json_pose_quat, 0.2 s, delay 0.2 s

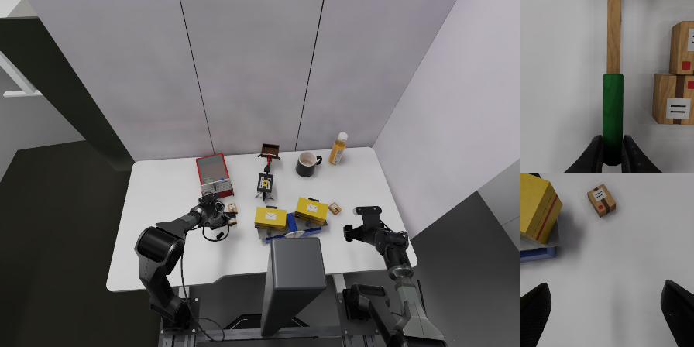R 212 -324 177, 52 2 -86, 3 -100 -1, 82. L 301 182 63, 14 4 -99, 25 -97 -1, 13. Camera -127 34 1072, 55 -3 -84, -5 -100 0
{"right": {"position": [0.212, -0.324, 0.177], "rotation": [0.009, -0.963, -0.011, -0.268], "gripper": 0.082}, "left": {"position": [0.301, 0.182, 0.063], "rotation": [0.013, -0.990, -0.123, -0.074], "gripper": 0.013}}

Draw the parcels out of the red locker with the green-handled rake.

{"right": {"position": [0.212, -0.324, 0.178], "rotation": [0.009, -0.963, -0.010, -0.268]}, "left": {"position": [0.254, 0.167, 0.063], "rotation": [0.010, -0.990, -0.122, -0.071], "gripper": 0.000}}
